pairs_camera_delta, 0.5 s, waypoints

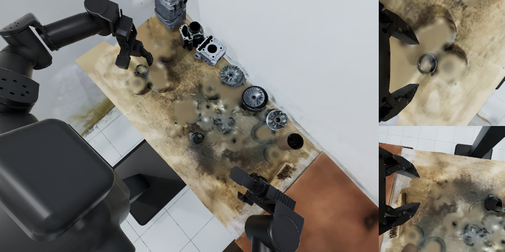R 237 253 742, -1 18 98, 59 -79 16, 70. L -258 -330 931, -1 19 98, -98 -21 3, 103. Camera 912, 1 -18 -98

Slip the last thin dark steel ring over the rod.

R: position x=+0 y=+1 z=+0 rotation rx=-0.1 ry=-0.1 rz=+0.1 grip=+1 | L: position x=-6 y=+23 z=+24 rotation rx=+0.1 ry=+0.2 rz=-0.1 grip=+1
